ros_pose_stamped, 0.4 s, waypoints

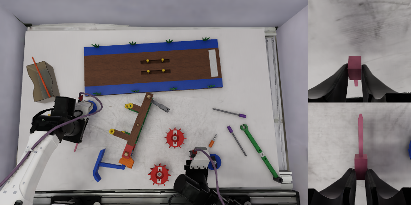R 151 -161 49, 47 -3 -88, 0 -100 3, 13. L 275 293 41, -3 1 -100, -26 -96 0, 13. Camera 310 -6 841, 13 -1 -99, 0 -100 1
right_pose: {position: {x: 0.1507, y: -0.1614, z: 0.0494}, orientation: {x: 0.970, y: 0.006, z: 0.244, w: 0.015}}
right_gripper: {position: 0.0129}
left_pose: {position: {x: 0.2751, y: 0.2930, z: 0.0408}, orientation: {x: -0.991, y: 0.133, z: 0.018, w: 0.003}}
left_gripper: {position: 0.0133}

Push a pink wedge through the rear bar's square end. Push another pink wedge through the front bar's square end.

right_pose: {position: {x: 0.1533, y: -0.1579, z: 0.0591}, orientation: {x: 0.967, y: 0.002, z: 0.254, w: 0.001}}
right_gripper: {position: 0.0000}
left_pose: {position: {x: 0.2815, y: 0.2929, z: 0.0546}, orientation: {x: -0.991, y: 0.133, z: -0.004, w: 0.002}}
left_gripper: {position: 0.0000}
